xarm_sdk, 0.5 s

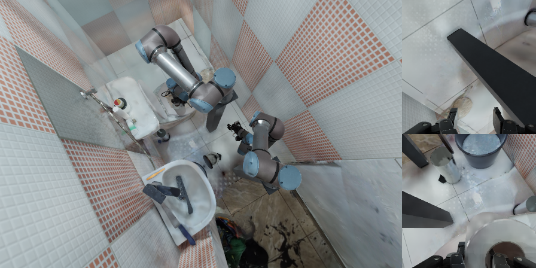R 213 -494 680, -2 27 -96, 89 -44 -14, 30. L -100 -153 494, 7 -67 -73, 80 -40 45, 50. Camera 332 32 2267, -8 -14 -99, -86 51 0
right.set_servo_cartesian([212.7, -493.7, 680.3, -171.8, -13.2, 62.1])
right.set_gripper_position(290)
left.set_servo_cartesian([-99.7, -152.7, 494.1, 148.7, 30.7, 46.3])
left.set_gripper_position(488)

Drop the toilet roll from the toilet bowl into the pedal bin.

right.set_servo_cartesian([303.8, -355.6, 644.4, -170.7, -5.8, 71.4])
right.set_gripper_position(0)
left.set_servo_cartesian([-99.5, -152.5, 494.0, 148.7, 30.8, 46.3])
left.set_gripper_position(481)
